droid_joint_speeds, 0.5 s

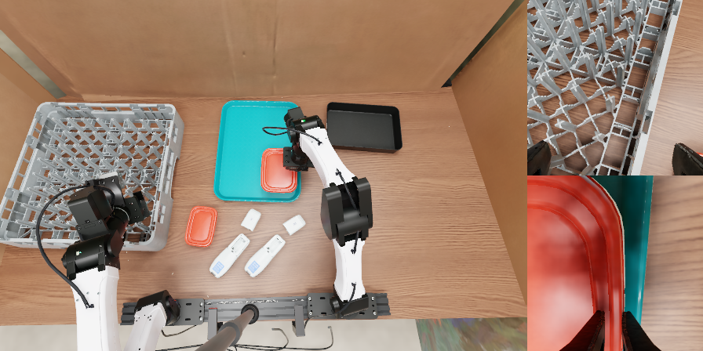R joints 15 130 110 -73 -3 18, 425 -147 69, -1 2 -100, -7 -100 -2, 8. L joints 16 57 54 -43 1 1, 286 325 227, 66 16 -74, 23 -97 -1, 72. Camera 54 -33 945, 37 0 -93, -4 -100 -1

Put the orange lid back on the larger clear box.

[0.00, 0.00, 0.00, 0.00, 0.00, 0.00, 0.94, 0.00, 0.00, 0.00, 0.00, 0.00, 0.00, 0.23]
